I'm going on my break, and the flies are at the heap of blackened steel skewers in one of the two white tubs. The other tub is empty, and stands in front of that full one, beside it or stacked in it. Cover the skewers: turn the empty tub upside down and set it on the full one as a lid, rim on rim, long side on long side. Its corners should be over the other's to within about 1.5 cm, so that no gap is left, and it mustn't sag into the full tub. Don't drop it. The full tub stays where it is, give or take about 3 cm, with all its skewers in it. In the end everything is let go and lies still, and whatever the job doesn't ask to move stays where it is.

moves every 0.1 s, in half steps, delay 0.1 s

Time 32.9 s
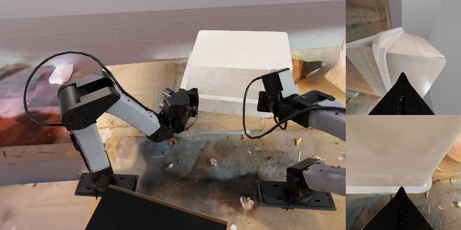C550 R573636378519562576598496479000 L511633392535511593502401511000

R487462529511494506500 L519502513503506504500
R486460525511494506500 L518502509503506504500
R486460525512494508500 L517502507503506504500
R486460523512496508500 L517502507503506504500
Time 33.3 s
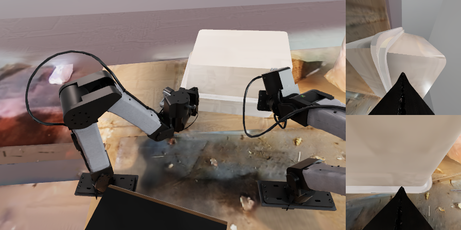C550 R574636379519562576598496479000 L512633393535511593502401511000

R486460523512496508500 L517502507503506504500
R487466520509496507500 L515502505
R492480512505496505500 L511500502
R497494505 L506498501
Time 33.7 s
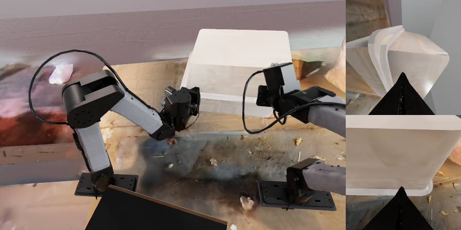C550 R572632382516559579598500480000 L513634394536512592505401511000

L502494500
L500494500
L500494500
L500496500
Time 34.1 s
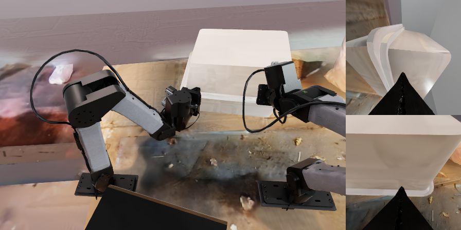C550 R572631382515559579598501481000 L514634394537511592505401510000

hold
hold
hold
hold
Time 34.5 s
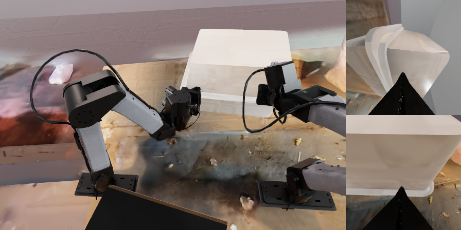C550 R572631382515559579598501481000 L514634394537511592504401510000

R516494475502494502500 L493496483
R532488452503488506500 L486490464
R544486429503482508500 L479486449
R553512422495476507500 L460472436500498498523
R552546426485468505500 L446460434498496500523
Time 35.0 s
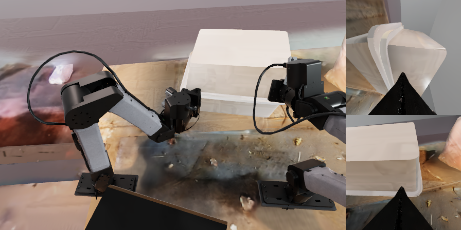C550 R581620376511548587598509483000 L513632389540509591503400509007

R523562447478468504500 L449474454496494503516
R510564464479458508500 L443478463495494505524
R504558477484448511500 L437488464493494509524
R533550494490452514500 L431488463492494512536
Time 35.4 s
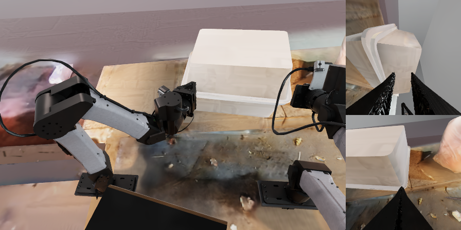C550 R592621371508550586599508487000 L508623384539506592500400507040

R527542514495446519500 L433480467493496509524
R507524529501442520500 L441492474492496512512
R503498550511444516500 L456518481493496516500
R501484565518450511500 L471534487491496516500
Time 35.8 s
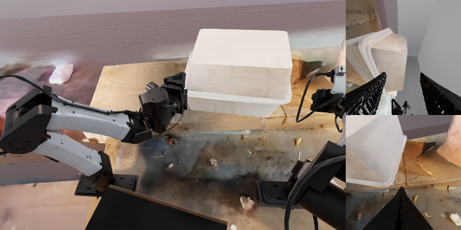C550 R605629373492557582598518498000 L501614380539504592497400506070

R507484574518458511500 L482544489491496516500
R508488580518464511500 L482540489492498514500
R508490582516470511500 L484534489494498511500
R504494582514472512500 L484530489493498509500
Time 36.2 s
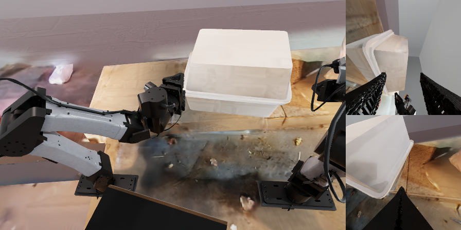C550 R610629384475553581596523515000 L500615380538507592500400508070

R497494586512472512500 L486522492495498507500
R489498589510472512500 L489508496
R485500588509474515500 L493504497
R479504587507476515500
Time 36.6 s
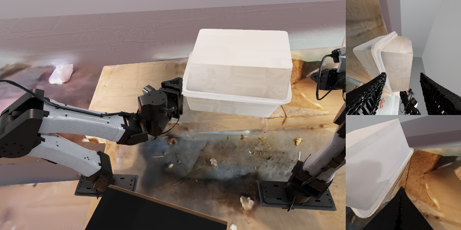C550 R614629398465548580593524526000 L498618379537511592504401510070

R476506585505478517500
R474508586503478520500
R470510582502478522500
R467512577502478522500
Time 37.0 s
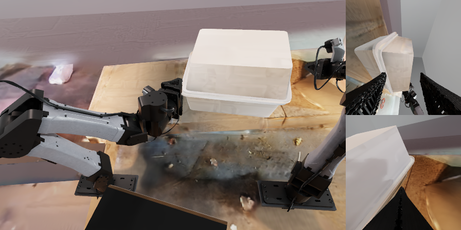C550 R615630413456544579590525536000 L498619379537511592504401510070

R462512563500478520500
R462512551500480520500
R467512530497486519500
R457512512495490517500
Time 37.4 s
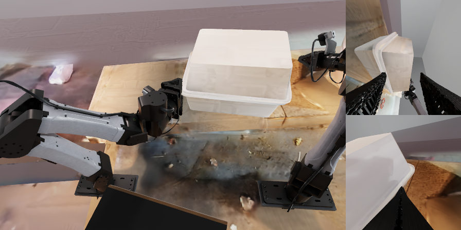C550 R614630425449540576586527544000 L498619379537511592504401510070

R450514503493492516500
R447514501492492514500
R449516499492494514500
R457520495492496514500
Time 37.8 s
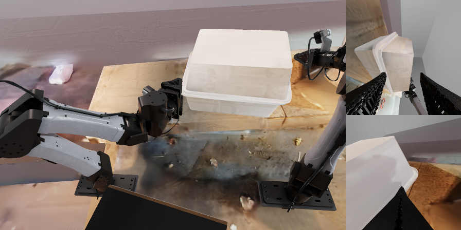C550 R610629427447538575584528546000 L498619379537511592504401510070

R458522493490496512500
R464524490490496512500
R464522490490498510500
R464524490490498510500
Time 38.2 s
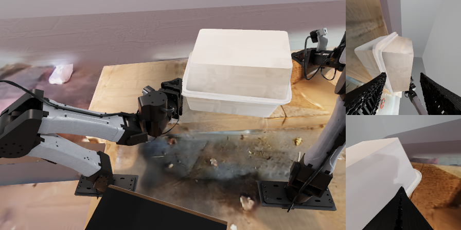C550 R607629429445537575584528547000 L498619379537511592504401510070

R465524488490498510500
R469522487489498508500
R475522486489500508500
R479522485489500508500
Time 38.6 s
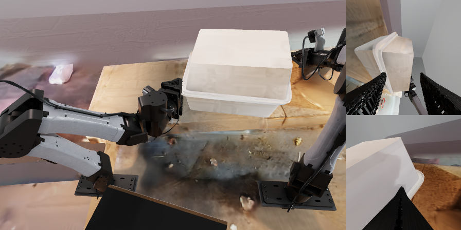C550 R606629429445536575583529548000 L498619379537511592504401510070

R477522486489500508500
R477522484489498508500
R479516485491498506500
R482506489493498505500
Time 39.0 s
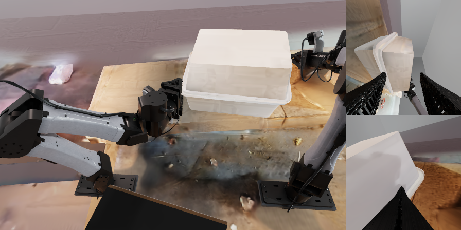C550 R605631429445537575583531546000 L498619379537511592504401510070

R482502491495498505500
R484502493497496505500
R489502494
R495500495
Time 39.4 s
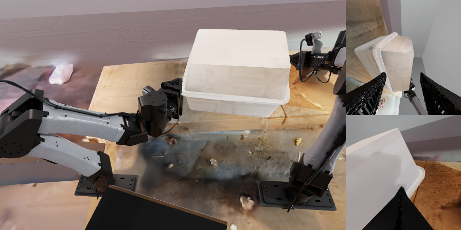C550 R604632428445538574583532546000 L498619379537511592504401510070

R495500497
R497500496
hold
hold
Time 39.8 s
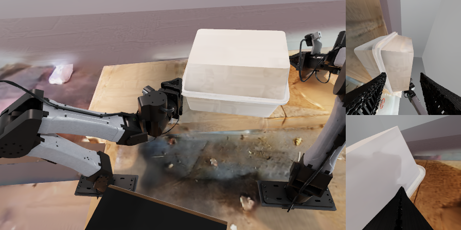C550 R603632428444538573582534545000 L498619379537511592504401510070

hold
hold
hold
hold
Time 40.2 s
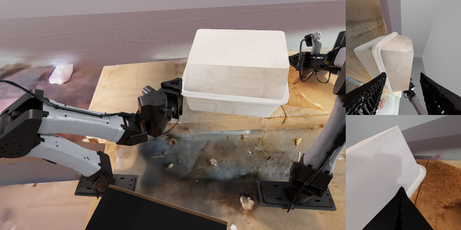C550 R603632427443538573582535546000 L498619379537511592504401510070

hold
R502498502
R524490484
R542482464
R551466444500502498523
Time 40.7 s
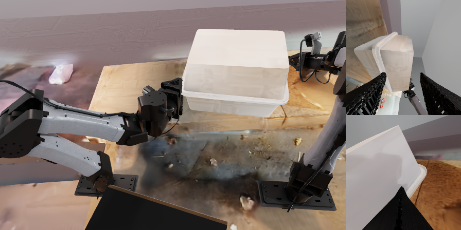C550 R603632426442538572581536547000 L498619379537511592504401510070

R556448435503502495523
R545428431507502493540
R531422432507498493525
R520424429505498493536
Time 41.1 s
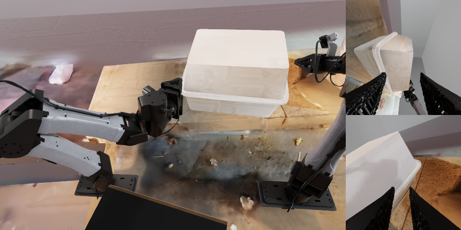C550 R610627416442538572581537546039 L498619379537511592504401510070

R516430430503498495524
R509452448501500496513
R505472469
R504486487
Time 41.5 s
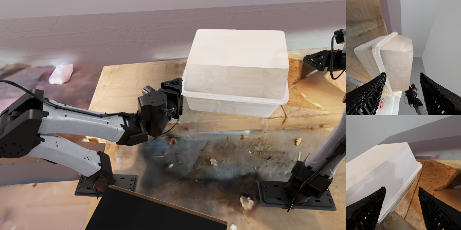C550 R612618407442537573581535547068 L498619379537511592504401510070

R507492495
R508490499
R510490500
R510492500
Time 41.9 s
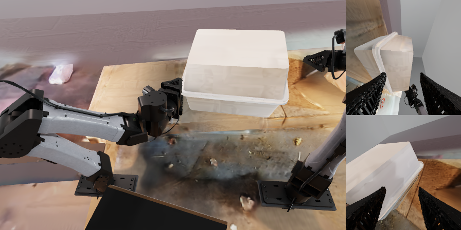C550 R612617406441537572581536547069 L498619379537511592504401510070

R508496501
R504500501
hold
hold
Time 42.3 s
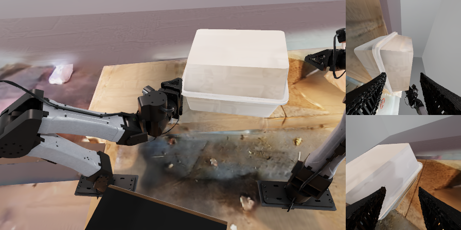C550 R612616406442537573581535547069 L498619379537511592504401510070

hold
hold
hold
hold
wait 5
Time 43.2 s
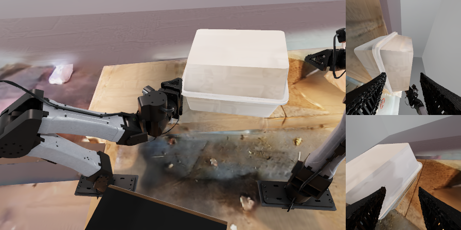C550 R613616406443538573582534547069 L498619379537511592504401510070

hold
hold
hold
hold
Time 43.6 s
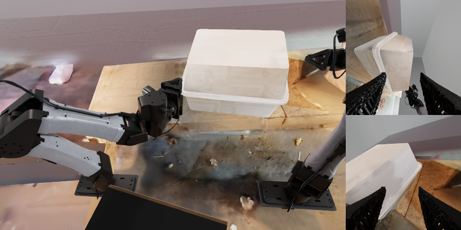C550 R613616406443538573582534547069 L498619379537511592504401510070

done
